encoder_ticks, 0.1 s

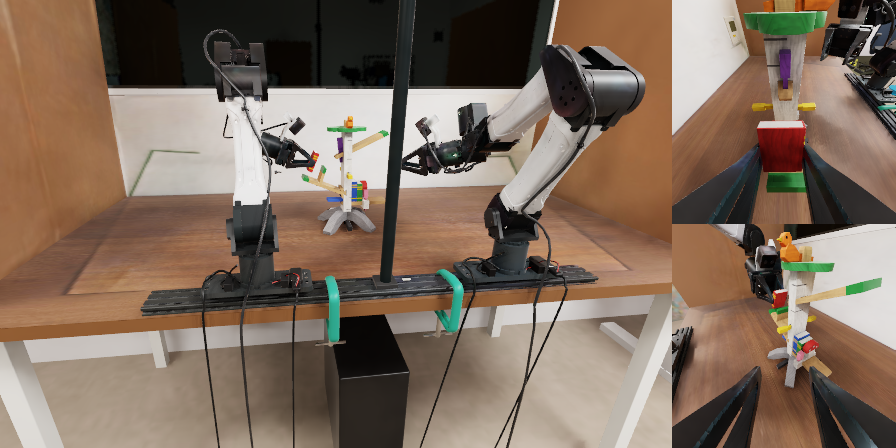R joints 2 60 25 7 -55 -24, 270 -102 203, 47 84 -25, 87 -49 1, 50. L joints 5 113 87 -67 68 94, 377 131 193, 7 -92 -38, -100 -8 0, 39. Camera -597 174 378, 93 -11 -36, -12 -99 0
2075,2726,2333,2131,1418,1772,50,2109,3339,3035,1287,2817,3121,39

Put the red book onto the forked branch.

2075,2726,2333,2131,1418,1772,50,2103,3337,3021,1291,2847,3126,28
